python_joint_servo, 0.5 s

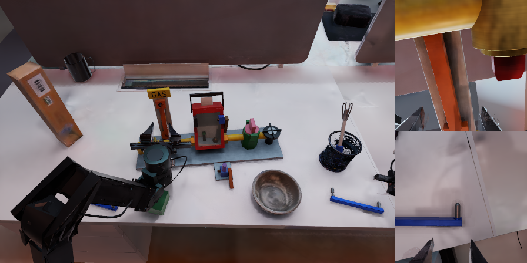R joints -32 92 73 -55 -6 -16, 309 -459 97, 25 -6 -97, -24 -97 0, 27. L joints -29 114 49 62 -37 -174, 489 163 128, 99 15 -7, -14 98 12, 38. Camera 0 1 707, 63 7 -77, 6 -100 -4
right.servo_j([-0.552, 1.599, 1.278, -0.965, -0.100, -0.280])
right.gripper.move(0.027)
left.servo_j([-0.507, 1.990, 0.862, 1.078, -0.645, -3.040])
left.gripper.move(0.038)

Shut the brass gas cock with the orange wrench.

right.gripper.move(0.028)
left.servo_j([-0.469, 2.051, 0.947, 1.060, -0.603, -3.039])
